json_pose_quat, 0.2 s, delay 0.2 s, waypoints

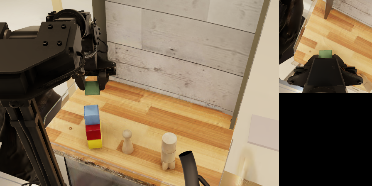R 278 95 131, 18 7 -98, 40 -92 1, 29. Camera -179 -181 599, 68 26 -69, 35 -94 0
{"arm": {"position": [0.278, 0.095, 0.131], "rotation": [0.017, -0.974, -0.202, -0.098], "gripper": 0.029}}

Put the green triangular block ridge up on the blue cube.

{"arm": {"position": [0.241, 0.083, 0.119], "rotation": [0.026, -0.964, -0.244, -0.098], "gripper": 0.000}}
